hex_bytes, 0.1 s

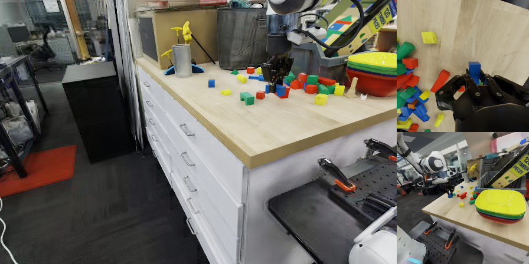R 241 239 714, 2 100 -1, -79 1 -61, 31. Camera 306, -3 48 88, 100 6 0

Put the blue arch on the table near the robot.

84C7EB84B7FD8027A3FFD
